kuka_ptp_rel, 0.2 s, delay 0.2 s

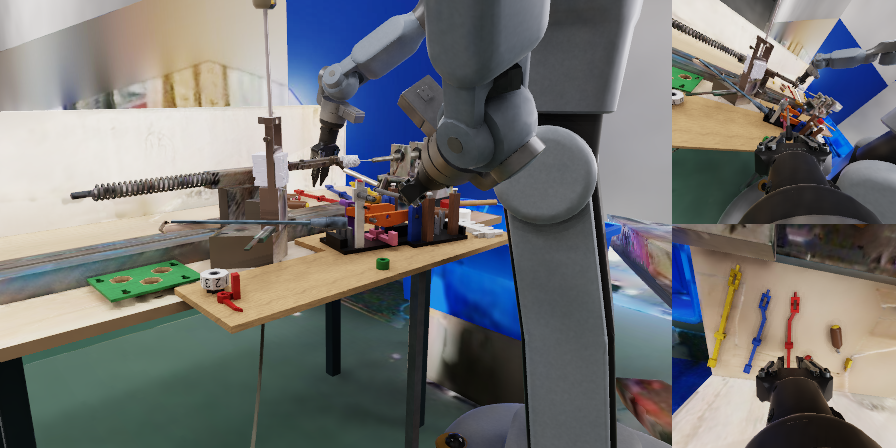R joints 25 53 -96 55 -39 33 -24, 647 -376 54, 28 -7 -96, 23 97 0, 27. L joints 93 5 20 -124 -70 -37 10, 187 158 146, 51 -74 -45, -53 -68 51, 15. Camera -71 926 307, 44 -86 -25, -89 -45 0

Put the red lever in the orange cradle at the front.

R: GRIP(27.3)
L: PTP_REL {A1 -0.51, A2 -5.81, A3 -0.06, A4 2.11, A5 0.13, A6 3.28, A7 0.94}
L: GRIP(0.0)
